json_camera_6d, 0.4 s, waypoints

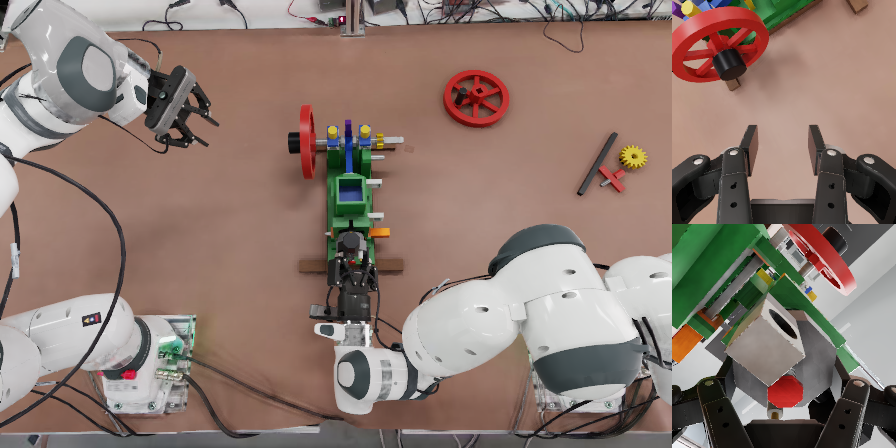R 42 52 941, 1 -96 28, -73 -20 -65, 71. L -275 -195 861, 45 30 84, -45 89 -7, 43. Camera 1042, -3 -33 -94
{"right": {"position": [0.042, 0.052, 0.941], "rotation": [-0.679, 0.198, 0.707, -0.734, -0.202, -0.649], "gripper": 0.071}, "left": {"position": [-0.275, -0.195, 0.861], "rotation": [0.771, 0.352, -0.531, -0.454, 0.888, -0.071], "gripper": 0.043}}

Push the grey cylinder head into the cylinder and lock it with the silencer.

{"right": {"position": [0.042, 0.042, 0.942], "rotation": [-0.680, 0.197, 0.707, -0.733, -0.202, -0.649], "gripper": 0.031}, "left": {"position": [-0.274, -0.195, 0.861], "rotation": [0.770, 0.353, -0.531, -0.456, 0.887, -0.071], "gripper": 0.043}}
